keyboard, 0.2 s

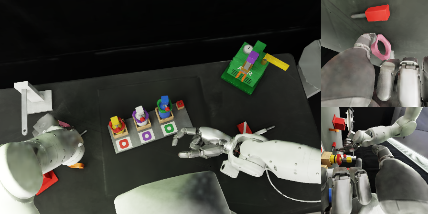R 55 855 165, -91 -1 -42, 35 -58 -74, 38, tips -54 -71 200, -51 -117 200, -27 -76 100, -7 -79 93, 14 -82 84. L -344 1004 275, 5 98 16, -95 0 32, 43, tips -50 70 197, -49 124 198, -26 77 98, -6 78 94, 16 80 88. Camera 1028, 0 94 33, 100 0 0

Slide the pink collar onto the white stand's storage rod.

R> z2 L> r4 x43
